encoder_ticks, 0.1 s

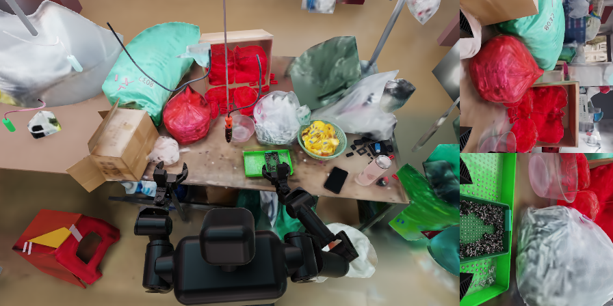R joints 0 -43 21 -113 -49 21 -28, 534 -258 35, 91 7 -40, 7 -100 0, 94. L joints 1 8 10 -158 16 76 -3, 474 230 242, 96 -14 -25, -15 -99 0, 94. Camera -98 -15 1323, 48 -1 -88, -6 -100 -2
2044,1556,2288,760,1487,2292,1733,94,2064,2141,2163,255,2235,2917,2012,94

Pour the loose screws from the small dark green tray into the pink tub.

2015,1576,2303,804,1502,2286,1750,94,2064,2141,2163,255,2235,2917,2012,94
